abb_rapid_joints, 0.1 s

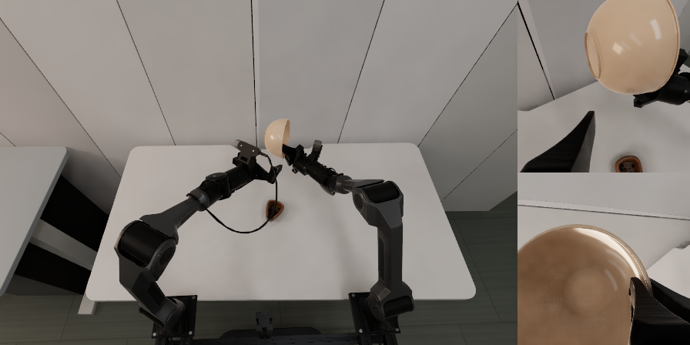R joints 10 131 -71 -35 -62 105, 517 -58 213, 72 69 4, 5 0 -100, 5. L joints -38 104 -65 67 -13 -72, 423 7 262, 65 -60 -46, -60 -78 18, 99. Camera -95 30 996, 55 0 -84, -2 -100 -2
T_ROB_R: MoveAbsJ [10.4,130.5,-71.2,-34.6,-62.1,104.6], vmax, fine, tool0;
T_ROB_R: g_MoveTo 5.2;
T_ROB_L: MoveAbsJ [-37.6,103.8,-64.5,67.3,-13.2,-71.7], vmax, fine, tool0;
T_ROB_L: g_MoveTo 99.1;

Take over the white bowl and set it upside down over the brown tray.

T_ROB_R: g_MoveTo 0.0;
T_ROB_L: MoveAbsJ [-36.1,102.9,-67.3,72.9,-15.3,-78.1], vmax, fine, tool0;
T_ROB_L: g_MoveTo 99.8;
